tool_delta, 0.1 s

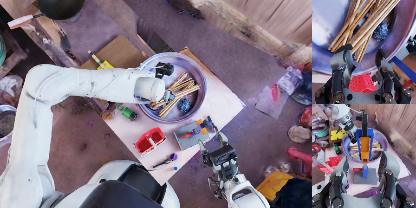R 179 851 81, -39 26 88, 91 0 40, 62. L 49 1042 274, 32 94 12, 91 -27 -32, 43. Camera 1176, 0 97 23, 100 0 0

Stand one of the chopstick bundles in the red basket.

R500500500500500500501 L514503511501500519499
